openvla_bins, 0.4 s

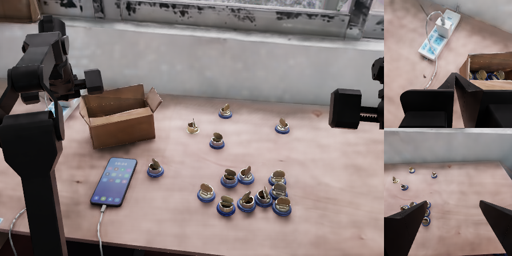R 323 -17 605, 14 7 99, 98 10 -15, 85. L -325 -77 897, -18 33 93, 95 -18 25, 0. Camera 623, 0 -81 -59

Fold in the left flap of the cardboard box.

128 128 128 128 128 128 253 128 128 128 129 129 128 0
